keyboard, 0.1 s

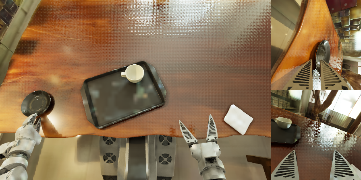R 260 650 140, 2 37 93, 94 -31 11, 119. L -511 719 170, -31 58 76, -22 -82 54, 23. Camera 753, -1 91 41, 100 1 0

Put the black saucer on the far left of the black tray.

L> a1 f1 w4 x1
